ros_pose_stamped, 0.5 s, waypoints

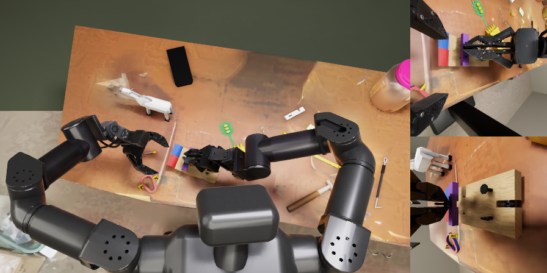R 352 110 87, 25 67 -70, -94 35 0, 9. L 331 195 110, -24 -66 -71, -94 34 0, 99. Camera 13 58 1315, 32 -1 -95, -1 -100 1
right_pose: {position: {x: 0.3521, y: 0.1100, z: 0.0871}, orientation: {x: -0.524, y: 0.759, z: 0.219, w: 0.318}}
right_gripper: {position: 0.0087}
left_pose: {position: {x: 0.3313, y: 0.1947, z: 0.1099}, orientation: {x: 0.530, y: -0.758, z: 0.218, w: 0.311}}
left_gripper: {position: 0.0993}

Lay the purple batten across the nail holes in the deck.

right_pose: {position: {x: 0.3514, y: 0.1111, z: 0.0812}, orientation: {x: -0.526, y: 0.758, z: 0.220, w: 0.317}}
right_gripper: {position: 0.0000}
left_pose: {position: {x: 0.3322, y: 0.1952, z: 0.1090}, orientation: {x: 0.526, y: -0.761, z: 0.219, w: 0.312}}
left_gripper: {position: 0.0996}
